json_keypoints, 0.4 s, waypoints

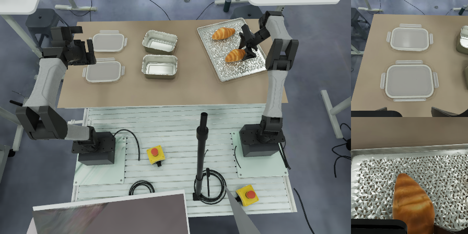R 483 -389 30, -3 65 -76, 99 12 7, 73. L 334 397 209, 70 -2 -71, -2 -100 1, 74. Camera -301 15 979, 40 -1 -92, -5 -100 -1
{"right": {"points": [486.8, -467.1, 121.1, 436.8, -394.4, 27.2, 529.4, -382.9, 33.4]}, "left": {"points": [250.6, 399.8, 295.0, 333.7, 350.3, 209.9, 335.3, 444.3, 208.7]}}

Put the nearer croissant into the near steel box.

{"right": {"points": [491.4, -461.2, 123.0, 443.5, -391.1, 26.2, 536.2, -380.9, 32.9]}, "left": {"points": [250.6, 399.8, 294.9, 333.7, 350.3, 209.8, 335.2, 444.3, 208.5]}}
